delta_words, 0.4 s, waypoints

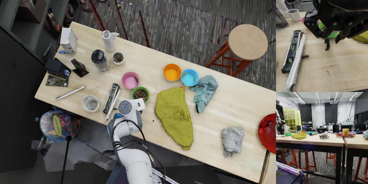R -30 1428 237, 10 98 16, 88 -1 -48, 41. Camera 1472, 0 97 23, 100 0 0

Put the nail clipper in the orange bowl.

R down 34 away 8 cw 1 tipleft 1 close 1
